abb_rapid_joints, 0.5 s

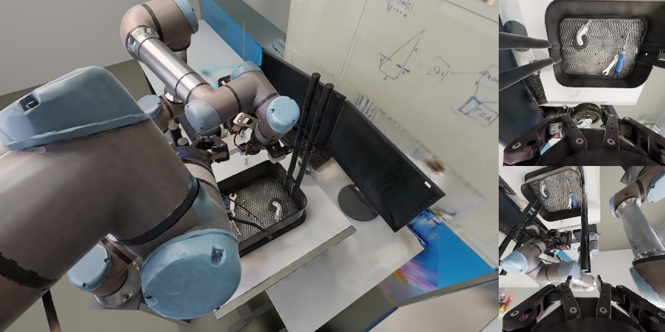R joints 56 -92 60 -2 -57 -159, 313 -197 590, -27 85 -46, -95 -30 0, 55. L joints 42 -72 76 -68 -85 -169, 446 63 263, -22 40 -89, -87 -50 -1, 61. Camera 438 -502 941, -1 58 -81, 100 2 0
T_ROB_R: MoveAbsJ [56.2,-92.1,60.3,-1.7,-56.9,-159.5], vmax, fine, tool0;
T_ROB_R: g_MoveTo 55.2;
T_ROB_L: MoveAbsJ [42.1,-72.2,76.2,-67.9,-84.6,-168.9], vmax, fine, tool0;
T_ROB_L: g_MoveTo 60.6;

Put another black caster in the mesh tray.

T_ROB_R: g_MoveTo 54.8;
T_ROB_L: MoveAbsJ [42.3,-66.6,78.7,-75.8,-84.5,-168.7], vmax, fine, tool0;
T_ROB_L: g_MoveTo 20.2;
